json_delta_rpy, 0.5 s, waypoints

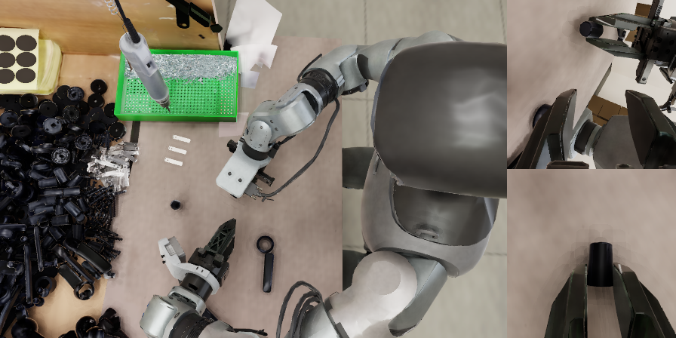R 234 28 23, 13 50 -85, 96 -27 -1, 16. L 219 116 71, -18 -90 -40, 6 -42 91, 38. Camera 167 162 756, 7 -23 -97, -95 -30 0

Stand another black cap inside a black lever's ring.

{"right": {"position": {"x": 14.7, "y": 12.6, "z": 31.2}, "rotation": {"roll": 17.1, "pitch": -10.7, "yaw": -6.0}, "grip": 0.00}, "left": {"position": {"x": 10.1, "y": 8.5, "z": 6.8}, "rotation": {"roll": -2.2, "pitch": -19.8, "yaw": 5.6}, "grip": 0.48}}
